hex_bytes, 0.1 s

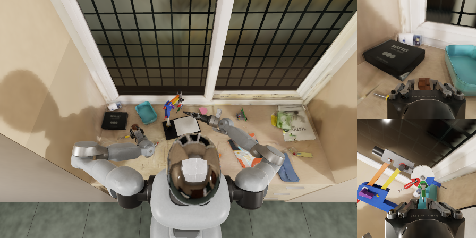R 21 1164 735, -90 11 42, 29 88 38, 19. L -347 1268 674, -45 50 74, 86 1 51, 34. Camera 1309, -2 86 50, 100 2 0

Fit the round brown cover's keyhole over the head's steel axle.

800800800800800800D237F380F81F800800800AC3
